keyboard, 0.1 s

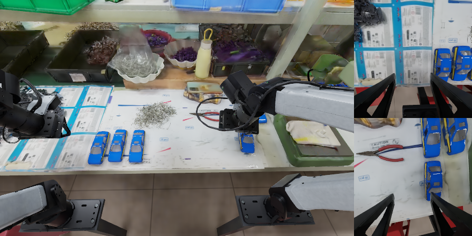R 208 468 342, 8 93 35, 99 -3 -14, 74. L -385 448 299, 1 94 33, 100 -2 3, 69. Camera 552, 1 77 63, 100 -2 0

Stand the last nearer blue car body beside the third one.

R> d13 w1 z3
